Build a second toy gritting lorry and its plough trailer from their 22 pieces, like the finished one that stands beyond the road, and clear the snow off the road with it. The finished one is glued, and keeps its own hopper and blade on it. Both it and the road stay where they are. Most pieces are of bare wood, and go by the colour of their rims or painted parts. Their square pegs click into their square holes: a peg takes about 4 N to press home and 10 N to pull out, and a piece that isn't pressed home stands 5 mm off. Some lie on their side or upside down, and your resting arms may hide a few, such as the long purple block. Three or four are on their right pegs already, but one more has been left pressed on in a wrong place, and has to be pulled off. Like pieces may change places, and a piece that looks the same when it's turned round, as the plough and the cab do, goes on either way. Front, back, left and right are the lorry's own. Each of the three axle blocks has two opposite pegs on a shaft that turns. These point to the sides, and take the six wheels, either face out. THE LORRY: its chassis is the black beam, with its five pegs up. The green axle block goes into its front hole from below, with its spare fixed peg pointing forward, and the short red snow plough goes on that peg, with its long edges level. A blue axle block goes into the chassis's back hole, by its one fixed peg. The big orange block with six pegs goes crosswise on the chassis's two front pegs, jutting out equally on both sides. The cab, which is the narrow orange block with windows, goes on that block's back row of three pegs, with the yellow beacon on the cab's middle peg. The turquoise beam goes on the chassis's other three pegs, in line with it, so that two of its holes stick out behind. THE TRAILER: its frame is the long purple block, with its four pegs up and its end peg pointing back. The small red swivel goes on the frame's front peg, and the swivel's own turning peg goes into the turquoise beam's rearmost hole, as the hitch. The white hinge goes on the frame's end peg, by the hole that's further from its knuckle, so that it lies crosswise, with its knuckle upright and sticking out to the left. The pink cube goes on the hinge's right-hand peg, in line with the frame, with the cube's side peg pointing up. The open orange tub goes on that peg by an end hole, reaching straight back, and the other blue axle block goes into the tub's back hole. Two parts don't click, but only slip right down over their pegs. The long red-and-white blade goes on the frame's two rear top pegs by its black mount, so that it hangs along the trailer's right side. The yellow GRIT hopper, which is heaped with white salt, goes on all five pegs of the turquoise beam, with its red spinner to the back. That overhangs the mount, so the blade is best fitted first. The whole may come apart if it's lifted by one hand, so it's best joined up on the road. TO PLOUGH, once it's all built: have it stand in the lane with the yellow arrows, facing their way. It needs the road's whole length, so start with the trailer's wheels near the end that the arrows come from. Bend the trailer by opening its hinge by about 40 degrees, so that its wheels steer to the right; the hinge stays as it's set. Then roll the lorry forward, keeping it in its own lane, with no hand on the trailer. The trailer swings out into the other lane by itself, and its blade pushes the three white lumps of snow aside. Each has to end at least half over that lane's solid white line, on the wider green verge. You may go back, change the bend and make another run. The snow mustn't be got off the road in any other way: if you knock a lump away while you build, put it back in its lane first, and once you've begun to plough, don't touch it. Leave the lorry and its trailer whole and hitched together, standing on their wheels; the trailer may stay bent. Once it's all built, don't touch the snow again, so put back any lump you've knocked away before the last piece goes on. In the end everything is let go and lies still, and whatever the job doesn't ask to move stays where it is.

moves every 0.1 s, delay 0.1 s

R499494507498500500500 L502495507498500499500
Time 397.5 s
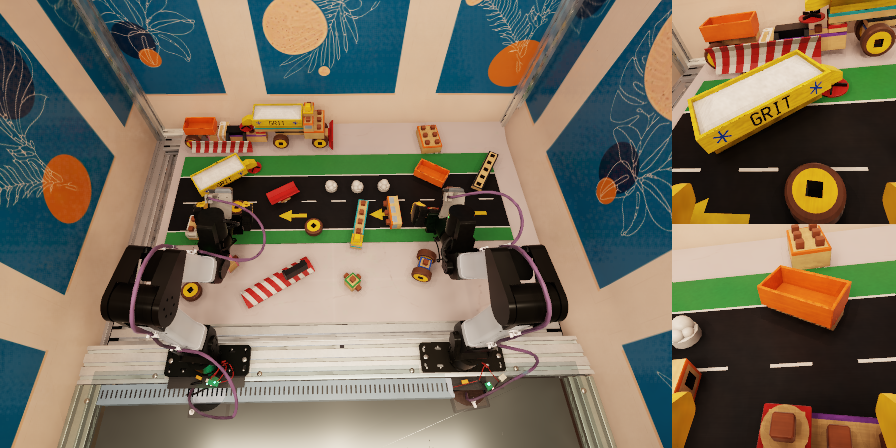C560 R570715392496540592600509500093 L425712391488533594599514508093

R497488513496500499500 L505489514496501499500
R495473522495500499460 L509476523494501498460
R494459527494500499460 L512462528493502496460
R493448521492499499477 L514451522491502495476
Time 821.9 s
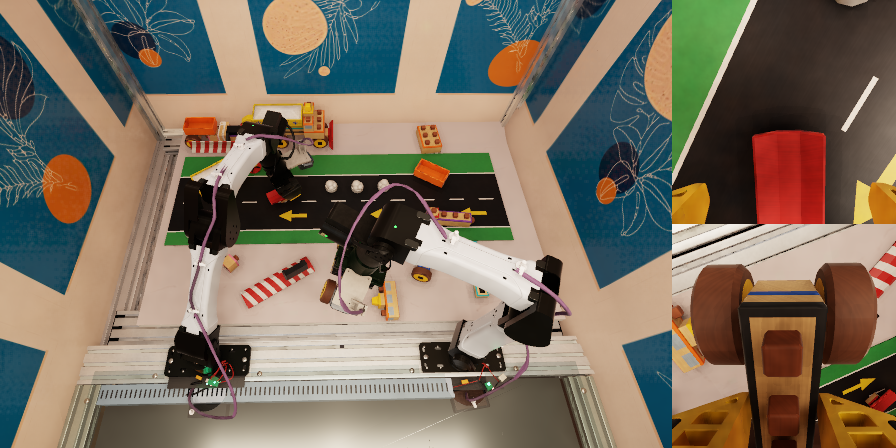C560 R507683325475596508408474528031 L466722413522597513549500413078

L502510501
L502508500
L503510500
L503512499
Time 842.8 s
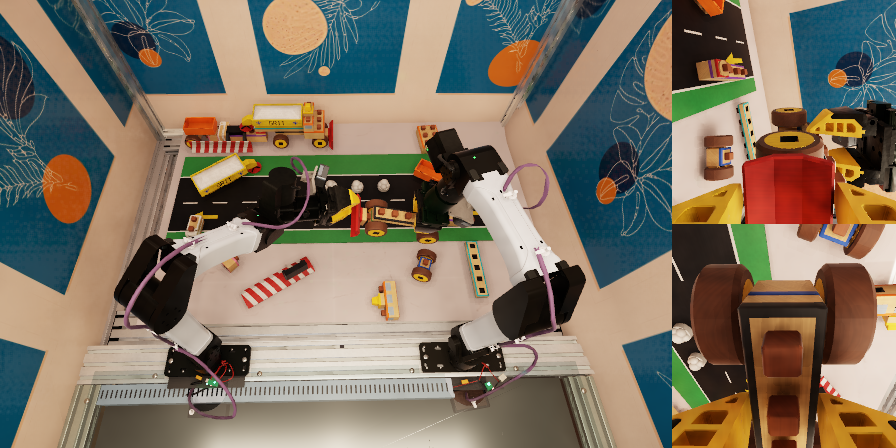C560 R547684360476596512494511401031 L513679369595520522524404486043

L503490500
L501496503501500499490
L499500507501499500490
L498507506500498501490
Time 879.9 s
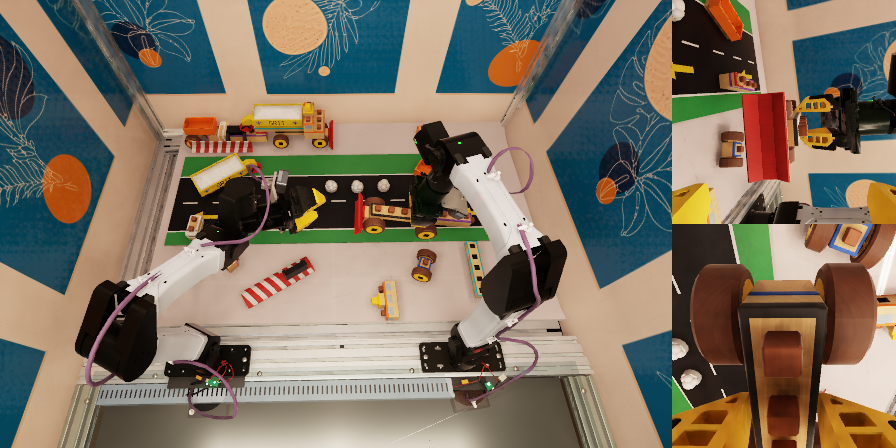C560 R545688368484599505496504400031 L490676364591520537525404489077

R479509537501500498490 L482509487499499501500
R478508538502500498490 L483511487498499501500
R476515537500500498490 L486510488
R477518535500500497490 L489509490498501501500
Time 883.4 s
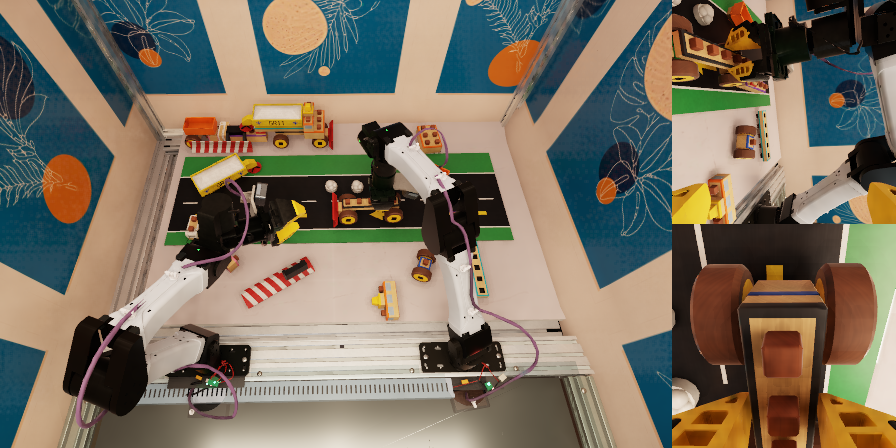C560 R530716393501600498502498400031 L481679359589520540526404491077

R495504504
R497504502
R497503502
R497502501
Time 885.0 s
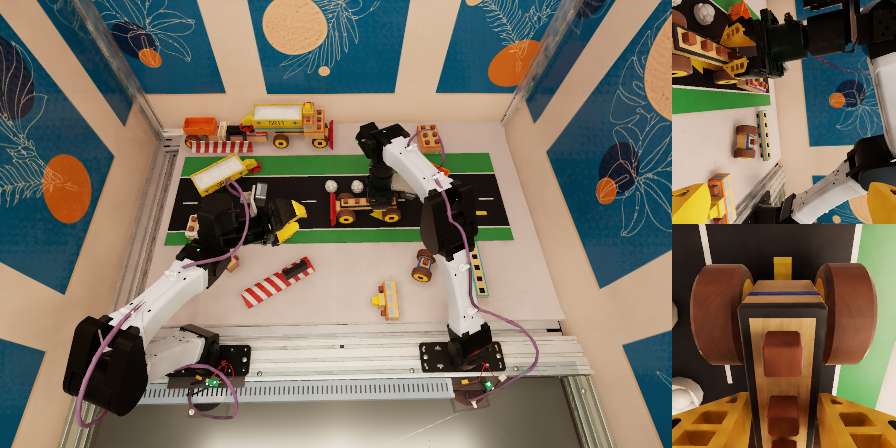C560 R530718394501600498501498400031 L481679359589521540526404492077

R498498501
R498501501501500502490
R497504501501500503490
R497506501501500503490
R498506499
R498505499
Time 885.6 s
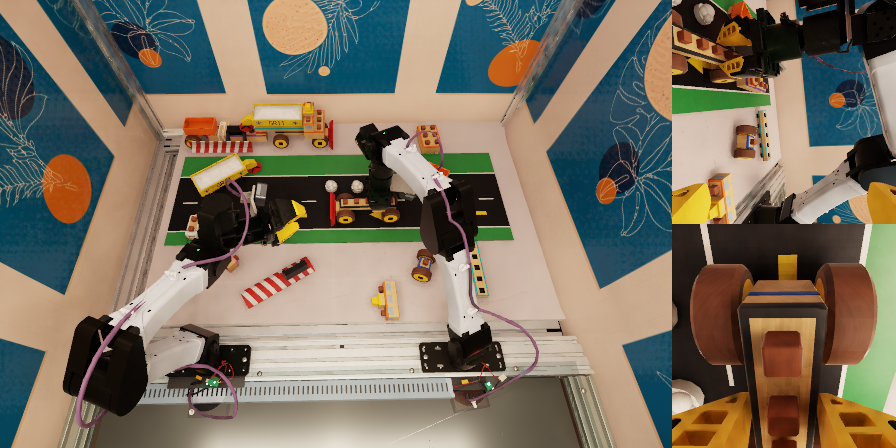C560 R529720395501600499501499400031 L481679359589521540526404492077

R499504499
R499503498
R501502498
R502501498
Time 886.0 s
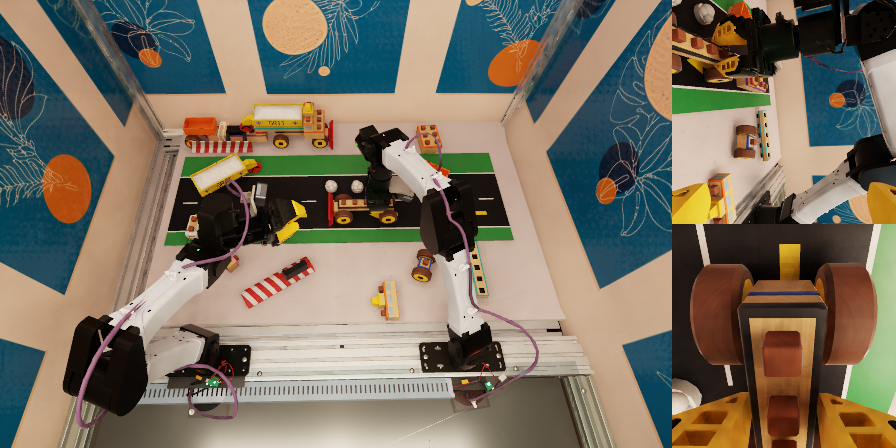C560 R528721395498600499501499400031 L481679359589521540526404492077

R502501498
R502501498
R502501498
R502501498
R502501498
R502501498
R502501498500500500535
R502501498500500500535
R502501498500500500529
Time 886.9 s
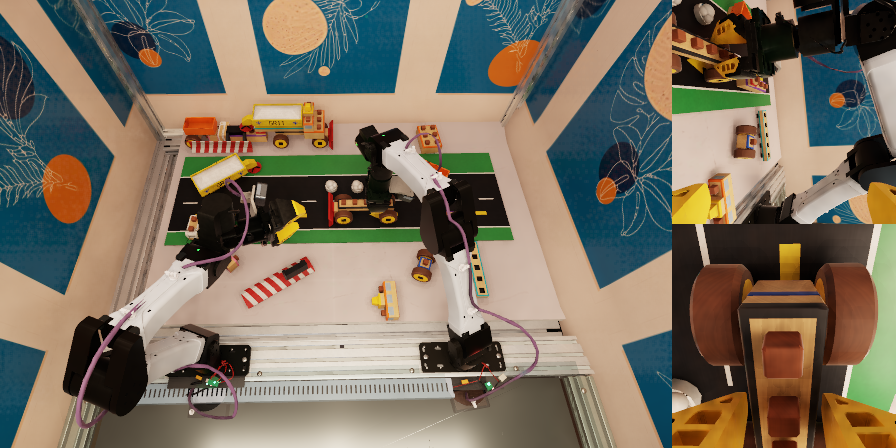C560 R528722395498600499501499400064 L481679359589521540526404492077

R502498498
R502497498
R502497497
R502496498
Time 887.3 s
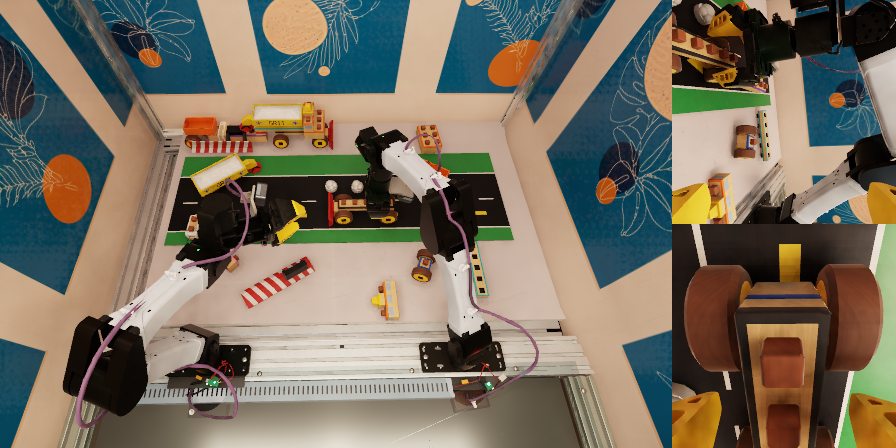C560 R528722395498600499501499400065 L481679359589521540526404492077

R503487498
R503478498
R509466497501497501500
R516458496500494501500
R531461491500488500500
R542461490501483501500
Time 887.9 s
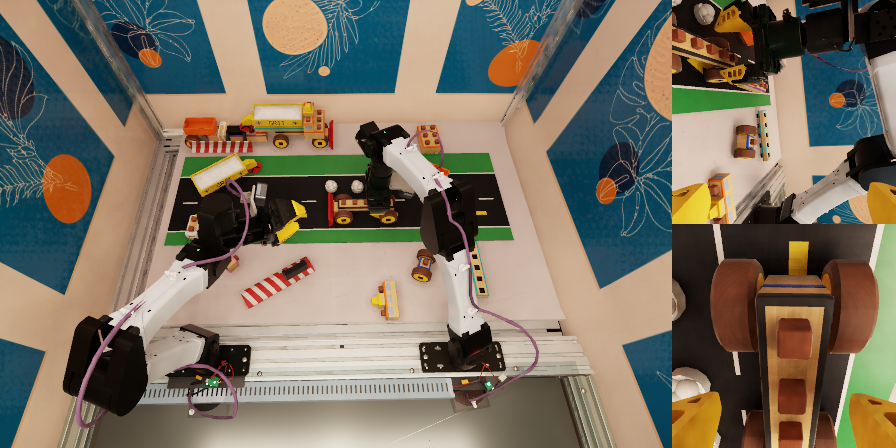C560 R530717396498600500505500400065 L481679359589521540526404492077

R540465489502483501500
R541470486502480501500
R540475483503477501500
R534480484502479501500
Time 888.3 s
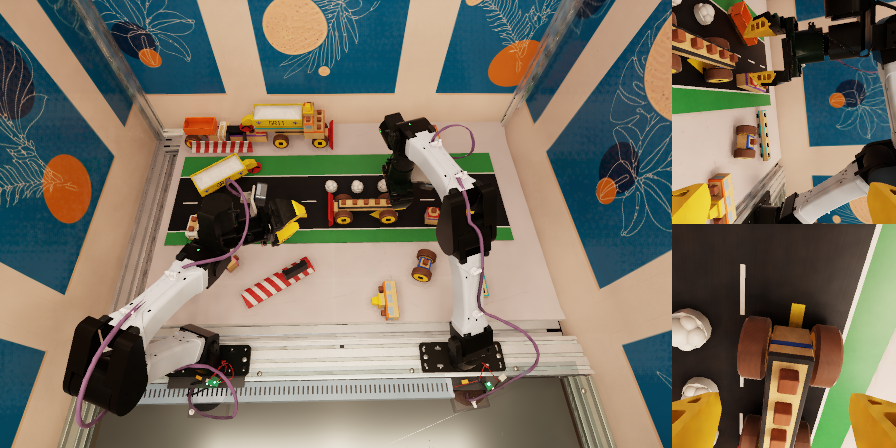C560 R543711394498600501519501402065 L481679359589521540526404492077

R535478487505477502500
R536477489508476503500
R530480488507478502500
R531479488508477502500
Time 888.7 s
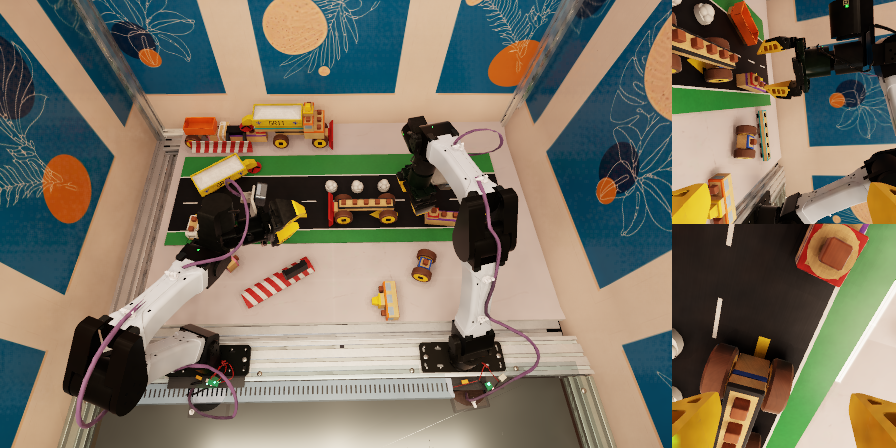C560 R555709389497600501536502407065 L481679359589521540526404492077

R532481487509475502500
R526484487508478502500
R529484485509477501500
R529485484510475501500
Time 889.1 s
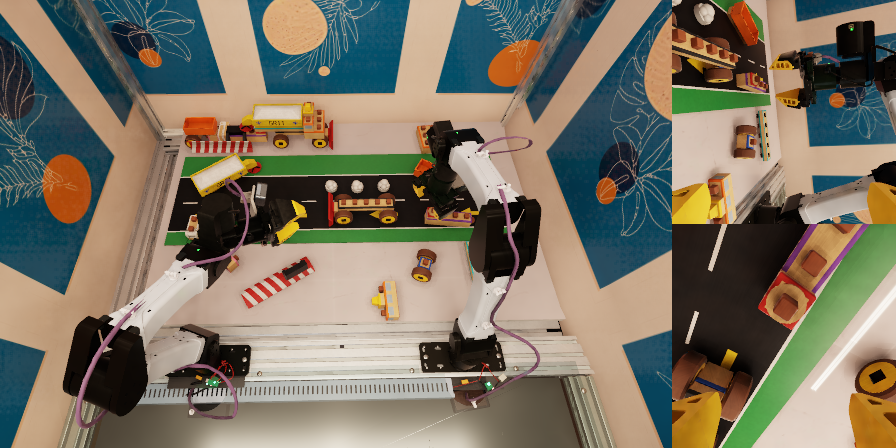C560 R564707384496600504553505415065 L481679359589521540526404492077

R522487485508478501500
R526487484509477500500
R526489482510475499500
R520491483509479500500
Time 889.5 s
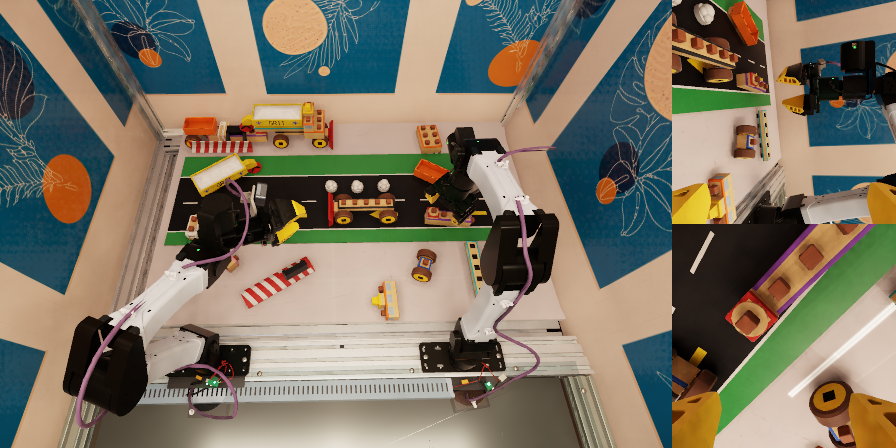C560 R573706377496600507568508427065 L481679359589521540526404492077

R522491481510478499500
R523493480511474498500
R517494484509479499500
R519494482510477497500
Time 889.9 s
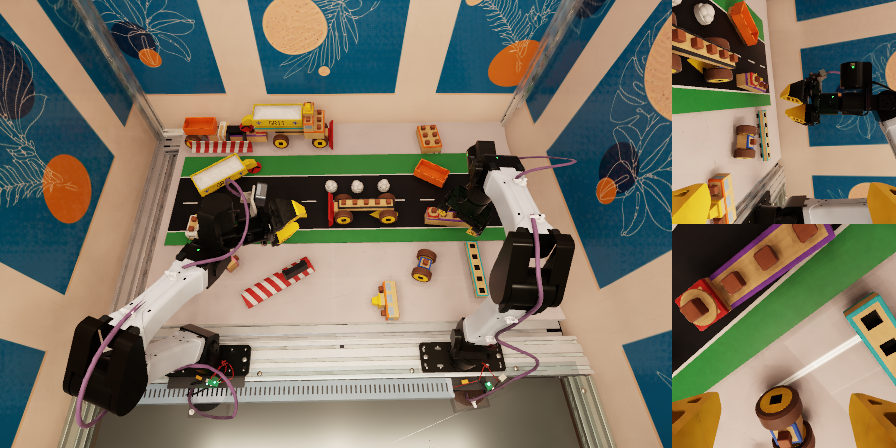C560 R581707369496600509580509440065 L481679359589521540526404492077

R518496480510474497500
R520501471510471496500
R522501469511471494500
R519504471512469493500
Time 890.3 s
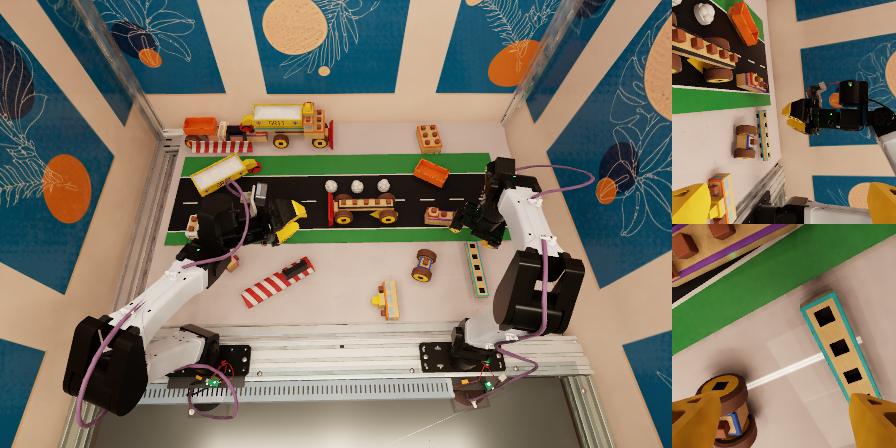C560 R588710359497599512591508459065 L481679359589521540526404492077

R516506472512468493500
R510502485510475495500
R508503489510477494500
R507505492510478494500
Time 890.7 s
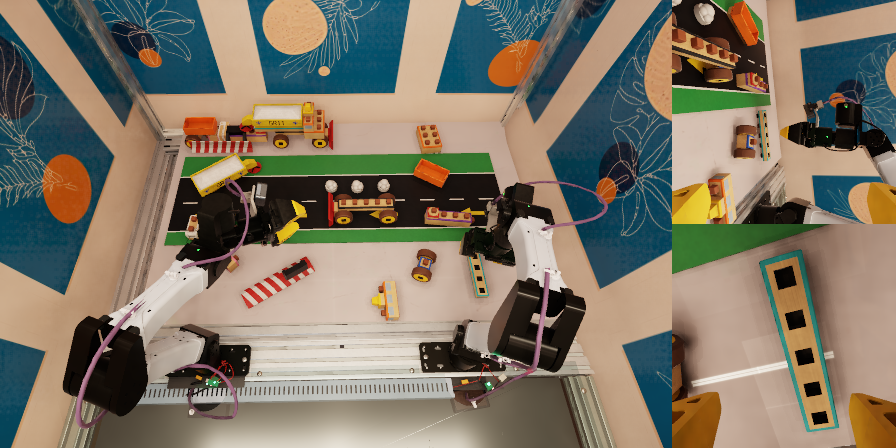C560 R592713350498599516598505481065 L481679359589521540526404492077

R507506489509481495500
R505506495508484496500
R503506503508487497500
R501508506508490498500
